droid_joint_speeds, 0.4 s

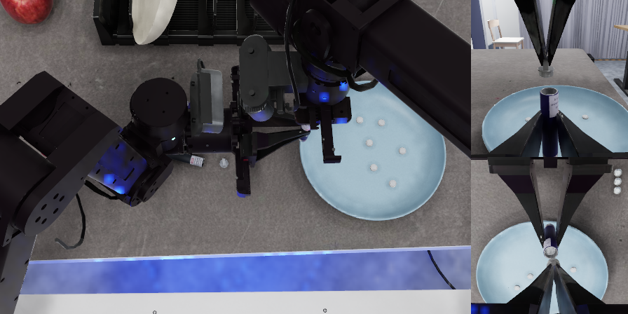R joints 39 107 96 -79 3 -52, 280 -91 143, 1 -3 -100, 100 2 1, 3. L joints -37 127 46 79 50 2, 277 -78 87, 3 -100 -1, -100 -3 1, 12. Camera 2 23 845, 30 -2 -95, -1 -100 2

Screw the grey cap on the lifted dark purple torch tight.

[0.00, -0.01, -0.01, 0.01, -0.02, 0.01, 1.00, 0.00, 0.00, 0.00, 0.00, 0.00, 0.00, 1.00]
